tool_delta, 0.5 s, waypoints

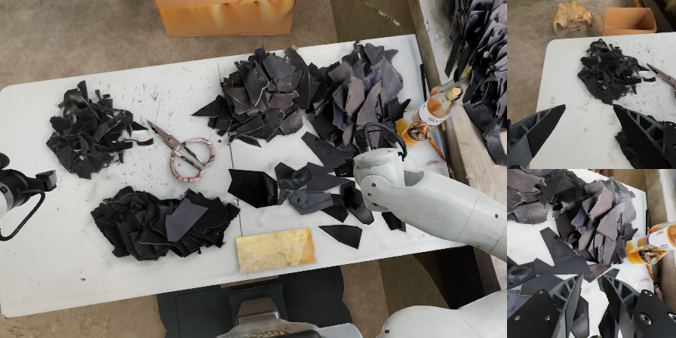R 266 882 243, 15 90 41, 95 -24 19, 30. L -500 843 195, -4 87 50, 100 0 7, 78. Camera 987, 0 97 24, 100 0 0

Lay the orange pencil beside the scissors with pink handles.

R468685553479491522499 L500500500500500500501
